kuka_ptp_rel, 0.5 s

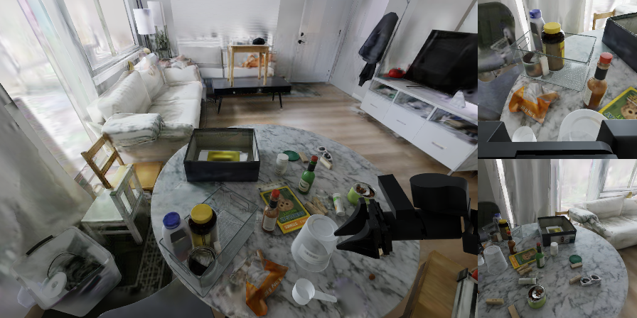R joints 1 76 52 -8 -31 -15, 372 84 163, 72 53 -45, 57 -82 -4, 32. Camera 358 433 589, 58 -53 -62, -65 -76 3

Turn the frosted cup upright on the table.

PTP_REL {A1 0.16, A2 0.14, A3 0.19, A4 0.00, A5 0.02, A6 -0.09}
GRIP(31.8)
